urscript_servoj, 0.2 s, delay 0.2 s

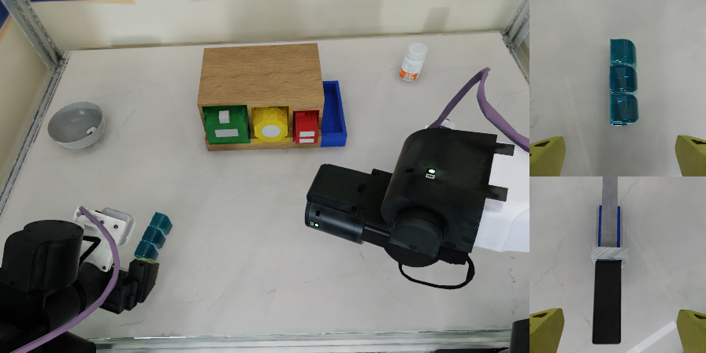R joints 64 81 65 -82 38 96, 185 -172 169, 50 -37 -78, -50 -86 8, 71. L joints -20 17 17 -49 -4 1, 164 256 76, 64 -15 -76, -31 -95 -7, 70. Camera -41 14 619, 54 4 -84, -1 -100 -5
servoj([1.1114, 1.4102, 1.1372, -1.4374, 0.6686, 1.6681]) # right
rq_move(61) # right
servoj([-0.3556, 0.2894, 0.2919, -0.8585, -0.0776, 0.0206]) # left
rq_move(63) # left

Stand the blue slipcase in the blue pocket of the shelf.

servoj([1.0720, 1.3598, 1.0773, -1.3116, 0.7839, 1.6194]) # right
rq_move(59) # right
servoj([-0.2964, 0.2823, 0.2305, -0.7321, -0.0157, 0.0712]) # left
rq_move(60) # left
